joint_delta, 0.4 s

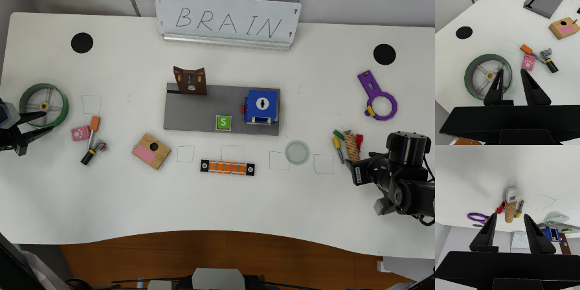R joints -3 108 -34 -15 9 162, 327 -323 51, 40 12 -91, -30 95 0, 59. L joints 35 136 -79 28 -59 90, 390 436 58, 46 -68 -57, -82 -57 1, 39. Camera 195 14 951, 17 1 -99, 3 -100 0

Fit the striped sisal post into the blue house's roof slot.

R501511504483500500472 L500500500500500500499
